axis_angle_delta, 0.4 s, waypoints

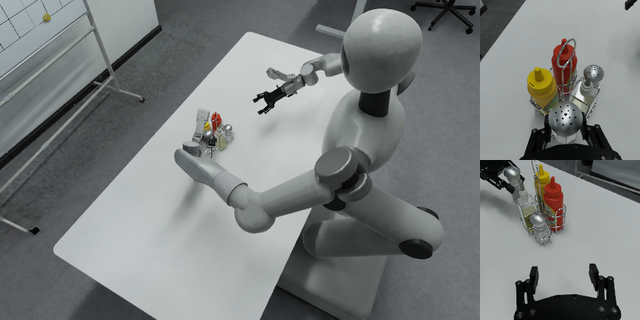R 460 -207 135, 63 60 -49, 69 -72 0, 70. L 567 52 116, 25 -77 -59, -95 -31 0, 38. Camera 3 788 1232, 28 -51 -81, -87 -49 0

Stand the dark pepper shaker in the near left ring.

right position: 0.0 0.0 0.0; rotation: -0.06 0.33 0.94 0.8; gripper: 7.1
left position: 0.5 -0.9 -1.1; rotation: 0.00 0.16 0.99 0.1; gripper: 2.2
